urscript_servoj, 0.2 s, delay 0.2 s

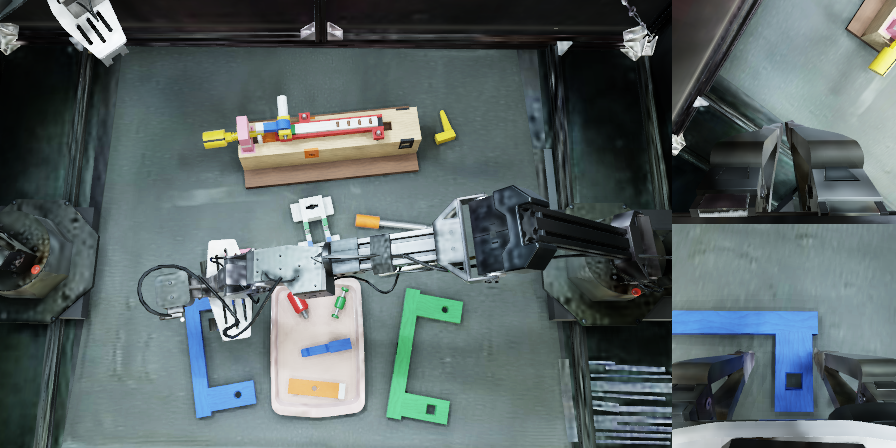R joints 4 47 -28 5 41 -8, -65 175 28, -9 48 -87, 98 18 0, 53. L joints 58 -9 14 1 79 20, 277 305 228, 9 -5 -100, -79 -61 -4, 1. Camera -180 -17 993, 25 -1 -97, 1 -100 1
servoj([0.0734, 0.8226, -0.4945, 0.0863, 0.7144, -0.1443]) # right
rq_move(37) # right
servoj([1.0161, -0.1564, 0.2399, 0.0094, 1.3872, 0.3486]) # left
rq_move(250) # left

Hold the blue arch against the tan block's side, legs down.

servoj([0.0374, 0.8562, -0.5243, 0.0888, 0.6797, -0.1346]) # right
rq_move(32) # right
